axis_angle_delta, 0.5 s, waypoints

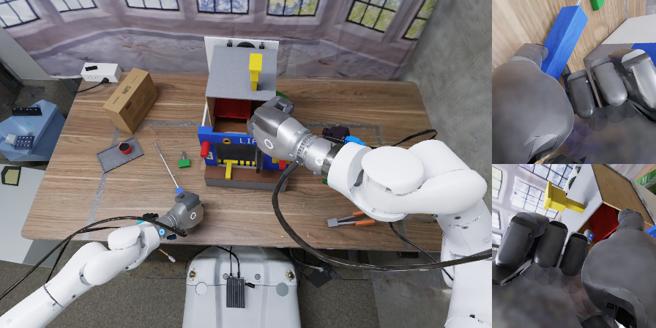R 497 -57 413, 90 -15 -42, -25 -95 -17, 45, tips -57 -132 240, -55 -190 240, -21 -141 139, -5 -146 136, 10 -156 126. L 414 194 26, 62 33 -71, 50 -86 4, 20, tips -44 149 225, -45 179 226, -19 147 133, 2 149 132, 19 156 121. Camera 150 12 880, 44 -1 -90, 1 -100 2

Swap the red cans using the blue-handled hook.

right position: 3.2 4.4 4.9; rotation: -0.02 -0.24 0.97 9.4; gripper: 4.6
left position: 0.0 0.0 0.0; rotation: 0.60 0.79 0.11 0.1; gripper: 0.4; thumb: 0.0 -0.1 0.0; index: 0.0 0.0 0.0
